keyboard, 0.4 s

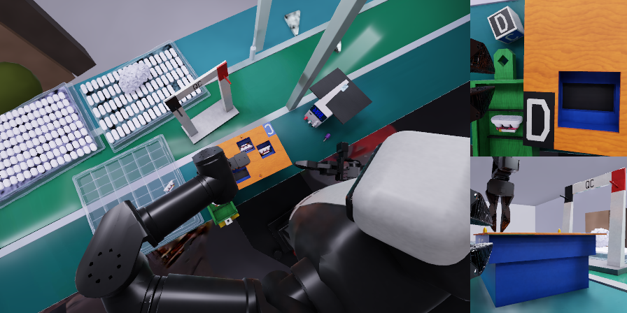R 274 814 126, -99 0 16, 0 100 0, 19. L -90 796 49, -8 99 -7, 44 -3 -90, 14. Camera 927, 0 98 19, 100 0 0

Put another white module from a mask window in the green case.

L> d17 r15 w15 k1 l1
